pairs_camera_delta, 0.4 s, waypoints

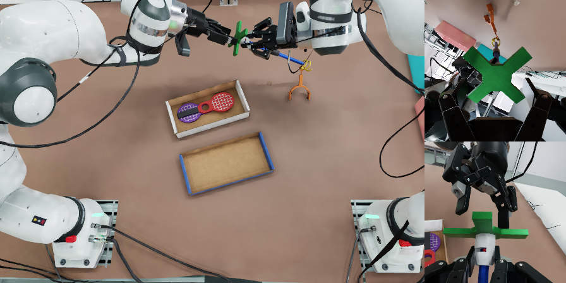R 111 -339 958, -87 -6 48, 13 -99 11, 28. L 68 -345 935, 90 16 41, -21 -66 72, 80. Camera 1036, -4 -33 -94

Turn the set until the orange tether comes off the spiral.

R: position x=+0 y=+0 z=+0 rotation rx=+0.1 ry=-0.1 rz=+0.0 grip=-28 | L: position x=+12 y=+1 z=+8 rotation rx=+0.7 ry=-0.1 rz=+0.0 grip=+1
